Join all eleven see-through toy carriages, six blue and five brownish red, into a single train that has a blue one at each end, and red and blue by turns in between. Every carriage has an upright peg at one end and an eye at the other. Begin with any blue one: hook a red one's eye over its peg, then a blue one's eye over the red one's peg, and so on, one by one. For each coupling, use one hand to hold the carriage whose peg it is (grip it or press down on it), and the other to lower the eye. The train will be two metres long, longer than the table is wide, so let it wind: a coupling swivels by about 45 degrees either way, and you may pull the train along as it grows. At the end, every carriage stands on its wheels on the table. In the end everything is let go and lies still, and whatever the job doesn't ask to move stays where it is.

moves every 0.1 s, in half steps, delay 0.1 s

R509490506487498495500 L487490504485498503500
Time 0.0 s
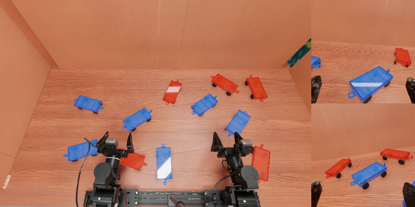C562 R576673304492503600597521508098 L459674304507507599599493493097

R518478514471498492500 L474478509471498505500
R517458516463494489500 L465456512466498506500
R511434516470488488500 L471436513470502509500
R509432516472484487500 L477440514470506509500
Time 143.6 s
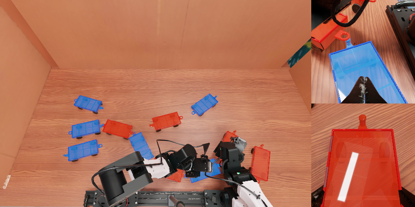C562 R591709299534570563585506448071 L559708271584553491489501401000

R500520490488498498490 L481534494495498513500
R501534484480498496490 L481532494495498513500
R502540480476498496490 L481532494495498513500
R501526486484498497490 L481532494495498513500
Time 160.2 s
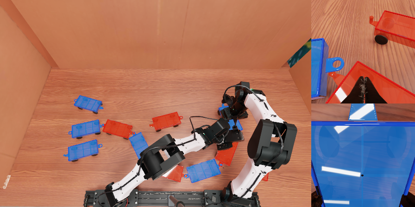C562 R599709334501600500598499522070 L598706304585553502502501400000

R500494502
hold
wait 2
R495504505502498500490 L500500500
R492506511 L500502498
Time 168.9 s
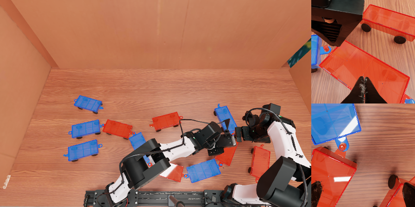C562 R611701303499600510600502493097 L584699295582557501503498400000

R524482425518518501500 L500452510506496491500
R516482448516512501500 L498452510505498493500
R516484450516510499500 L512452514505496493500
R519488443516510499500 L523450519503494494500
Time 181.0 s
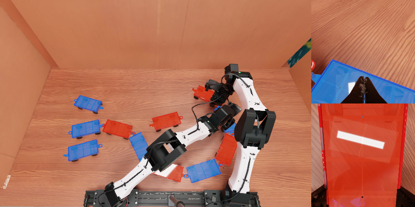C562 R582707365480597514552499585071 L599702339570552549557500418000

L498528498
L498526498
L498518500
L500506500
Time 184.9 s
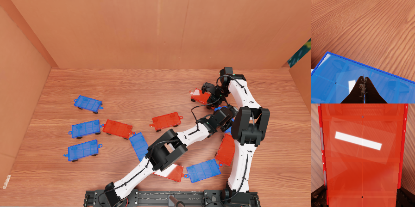C562 R580714365479597511551502586071 L599708338570553548556501417000

R502502502 L491532494495498507500
L491532494495500507500
L491532492495500507500
L493526495495498505500
L494520497497500504500
L496514497
L498510498498500502500
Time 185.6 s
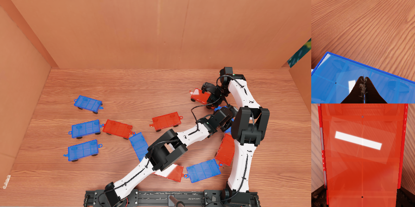C562 R579714366479597511551501586071 L599708338570553548556501417000

L500504500500498500500
L502500500
hold
hold
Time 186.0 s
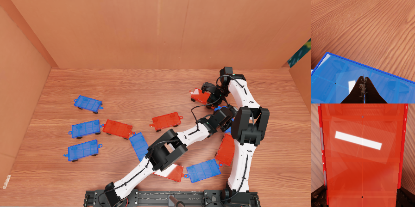C562 R579714366479597511551501586071 L599708339570553548556501417000

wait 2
R502500500500500498528 L495518495495500503540
R502500500500500498528 L489536492492500509540
R502498498500500498517 L489534492492500509540
R502496500 L489532494494500509540
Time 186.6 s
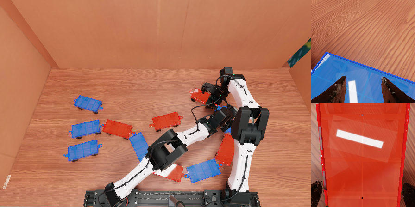C562 R580715366479597510551502586097 L599708338570553547556500417044

R499468506504502501500 L493524497497498506540
R498442512508502501500 L494514499497498504530
R496418520514502503500 L496506501498498500514
R495406517513502505500 L497498506500498498505
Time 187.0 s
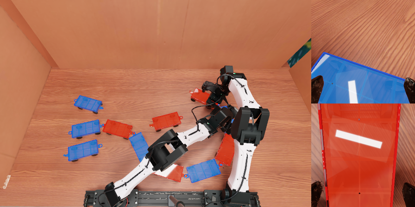C562 R580712367479597512551500586097 L599708338570553547555500417095

R488394510512504510500 L495500507
R482384509513506515500 L492502509
R479380512517508517500 L492502509
R484404511515508515500 L492500509
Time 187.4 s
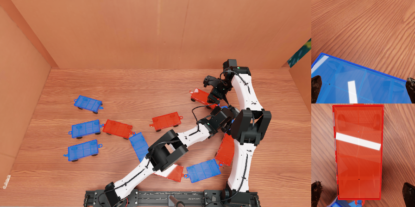C562 R578699368476596515552500585097 L600708337571553547555500416097

R473402511518512522500 L492456509
R464394507519516530500 L492410509
R457398510524518535500 L466396508500488500500
R453402513529520538500 L443386512503480493500
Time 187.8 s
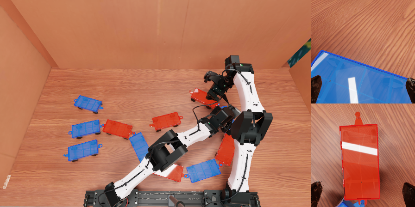C562 R575693370470593520557501582097 L598707336568558545555500416097

R459422502524516533500 L444386516506480489500
R460458494516514532500 L432398518506476489500
R462484497516514532500 L420418515506472489500
R460496496516514532500 L406436511505468493500
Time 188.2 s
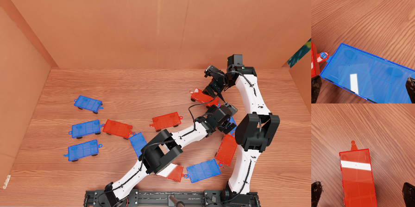C562 R570688375460584536563497577097 L589701336564559550561500421097

R468484488509510526500 L432438514505474493500
R465488489512510525500 L432434514506474491500
R462494499519510526500 L424432512508472489500
R456510496521512528500 L409434509506468491500
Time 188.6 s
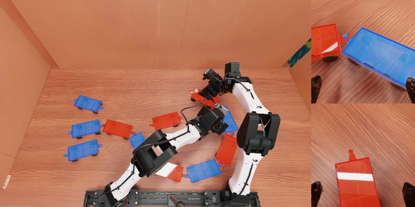C562 R567695377454577545568498573097 L578702335557560556570501428097

R464502485510508522500 L432432514508474489500
R475506481499508514500 L432434516508472489500
R485502495502508509500 L423440510508470491500
R488516500503510505500 L405444506505468493500
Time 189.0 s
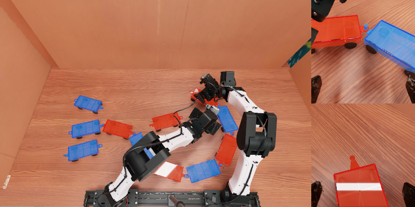C562 R563702378451570551572499569097 L567700335550561562578501437097

R491516492500508502500 L430438513508474491500
R496514489496506501500 L430438513508472489500
R498506489 L421444509508470489500
R500504492 L406450504506466491500
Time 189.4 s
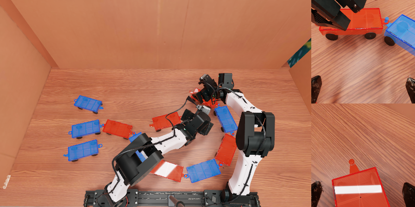C562 R562703378452569554574499567097 L555700334541562567584502446097

R500504492 L429446509508472491500
R500504492 L429446509508470491500
R500502492 L420452505506468491500
R498502491 L407456505505466493500
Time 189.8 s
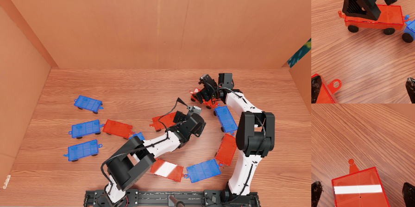C562 R562703378452569554574499567097 L543699333531562572591502459097

R498502491 L425456508505472493500
R500504492 L436456506507474493500
R498502491 L442460503507476493500
R498502491 L442462503507478493500
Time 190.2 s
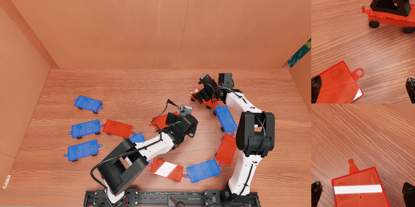C562 R562703378452569554574499567097 L534698333524562574595501468097

R498504491 L448460504507480493500
R500504492 L454460506507482493500
R500502492 L460460505507484493500
R498504491 L465462503507486495500
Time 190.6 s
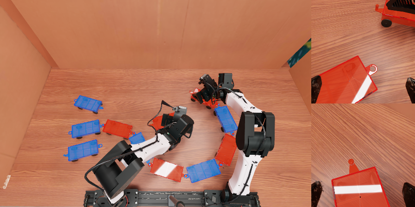C562 R562703378452569554574499567097 L527698333518562576597501476097

R498502491 L465464503505486495500
R500502492 L467464504507486495500
R498502491 L467464504507486493500
R498504491 L473464503507488493500
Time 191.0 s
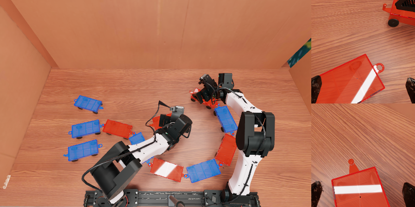C562 R562703378452569554574499567097 L525698333515563576598501479097

R498502491 L477464504507490493500
R498502491 L483464503507492495500
R498504491 L483464503507494495500
R498502491 L485462505507494495500
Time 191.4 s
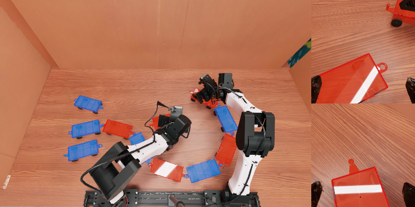C562 R562703378452569554574499567097 L523698333514563576598501481097

R500504492 L485462505509494496500
R498502491 L487462504509494496500
R498502491 L487462504509494496500
R500502492 L487462504509494494500
R498504491 L487462504507494493500
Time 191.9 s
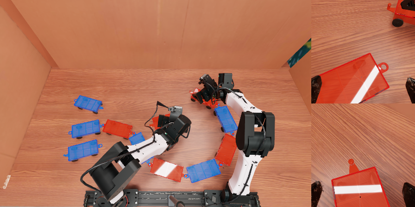C562 R562703378452569554574499567097 L523698333513563576598501482097

R498502491 L487462504507494493500
R500502492 L489462504509496494500
R500502492 L489462504509496494500
R498502491 L459462502507484495500
R498502491 L428462503505474495500
R498502491 L408462503505466495500
R498502491 L399462505507460493500
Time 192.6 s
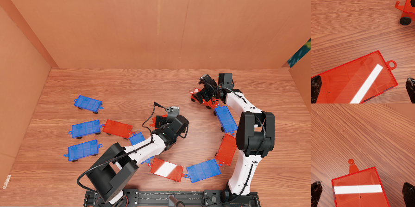C562 R562703378452569554574499567097 L515698332507565576599502489097

R498502491 L399464505507458493500
R500502492 L404466504507460493500
R499496496 L403466506509460494500
R500492498 L401468506509458494500
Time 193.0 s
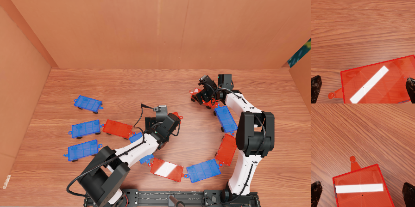C562 R562705377452570553575501567097 L503697333495566575600502505097

R500490500 L409470505507460495500
R500490500 L409468509507460495500
R500490500 L406466513509460494500
R500490500 L414462514511462494500
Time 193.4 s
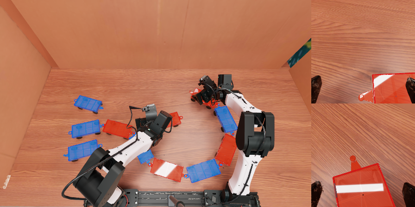C562 R562705377452570553575501566097 L487698334479568571596503526097

R500490500 L414462514511462494500
R500488500 L413464518511460496500
R500488502 L419460521511462496500
R500488502 L421456528513462496500
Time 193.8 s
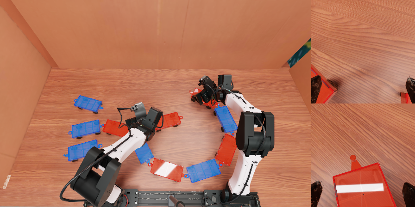C562 R562706377452570553575501566097 L475698334467569565591504542097

R500486502 L420458534513462496500
R500488502 L420466534511464496500
R500488502 L418472533509464498500
R500486502 L416472533509464498500
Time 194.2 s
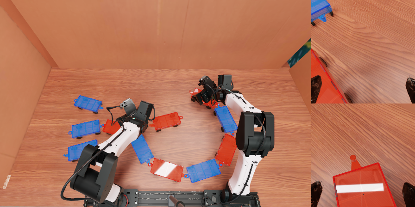C562 R562706377452570553575501566097 L462697338457569558582502558097

R500488502 L418472535510464500500
R500488502 L418470535510464500500
R500488502 L416470537508464500500
R500488502 L411470538508464500500
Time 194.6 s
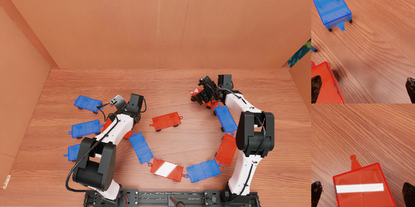C562 R562706377452570553575501566097 L448697343447570547569503573097

R500488502 L438470529510474500500
R500488502 L438472527510476502500
R500488502 L431472530508474501500
R500488502 L414470537508468501500
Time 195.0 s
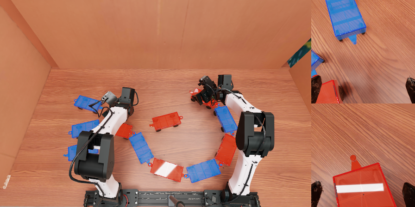C562 R562706377452570553575501566097 L439697346443571541560502580097

R500488502 L434470526510474502500
R500488502 L436470526510474502500
R502488502 L429470529507474503500
R500490500 L412472536509468504500
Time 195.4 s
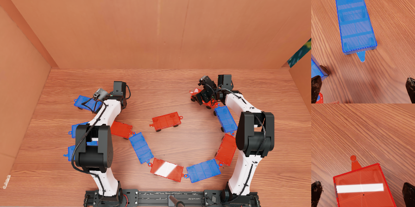C562 R562705377452570553575501566097 L427697351438572531547502588097

R502494500 L432472524509476504500
L433476522509476504500
L432476524507476503500
L423478528507474503500
